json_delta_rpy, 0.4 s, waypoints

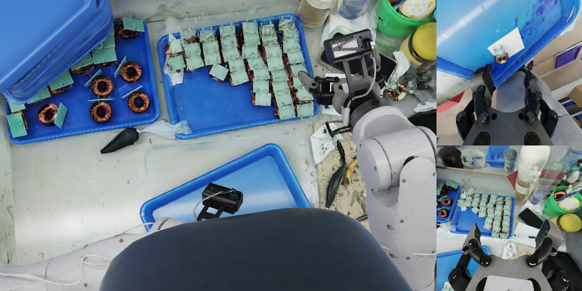R 461 -234 221, 82 13 -56, 17 -99 1, 121. L 141 -5 99, -11 -24 -97, -39 -88 26, 62. Camera 187 4 1034, 18 -2 -98, -11 -99 0

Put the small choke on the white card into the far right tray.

{"left": {"position": {"x": 1.1, "y": 0.3, "z": -4.9}, "rotation": {"roll": 0.2, "pitch": -0.1, "yaw": 2.3}, "grip": 0.51}}
